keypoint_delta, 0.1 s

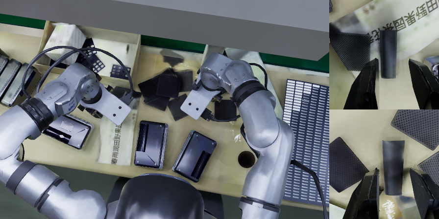R 100 921 207, -4 100 -7, -82 1 57, 34. L -141 898 166, 17 98 -15, -58 -3 -81, 34. Camera 935, 0 98 18, 100 0 0

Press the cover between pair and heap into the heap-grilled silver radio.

R500500500496500503504500498 L500500500502501506497500498
